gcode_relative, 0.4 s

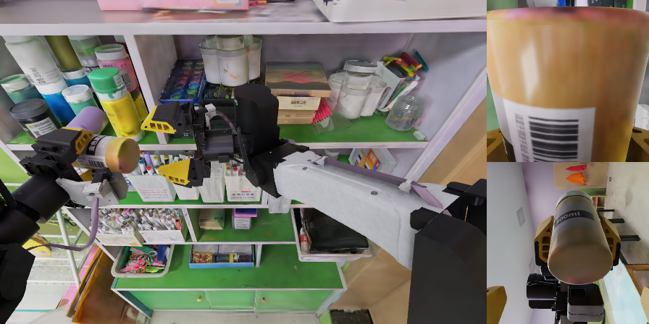R 369 160 367, -9 100 -1, -2 -1 -100, 94. L 371 277 358, 97 -23 -3, -3 -1 -100, 62. Camera 72 8 617, 73 0 -69, 0 -100 -1

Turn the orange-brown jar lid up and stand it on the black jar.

T1 G91 G1 X-2.8 Y31.3 Z-5.8 A-0.1 B0.2 C0.1 S94.0
T2 G91 G1 X0.0 Y0.0 Z0.0 A0.0 B0.0 C0.0 S50.1
